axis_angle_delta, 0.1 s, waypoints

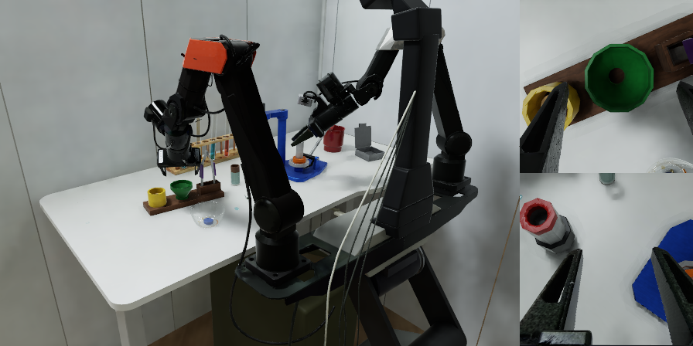R 303 4 147, 55 56 -62, 71 -71 -1, 49. L 399 330 95, 52 -25 -81, -46 -89 -2, 75. Camera -496 756 501, 73 -57 -39, -61 -79 0

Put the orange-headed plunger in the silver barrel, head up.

right position: 0.4 -2.4 -0.2; rotation: 0.67 -0.73 -0.14 2.3; gripper: 5.0
left position: 0.0 0.0 0.1; rotation: -0.13 0.46 -0.88 0.6; gripper: 7.6
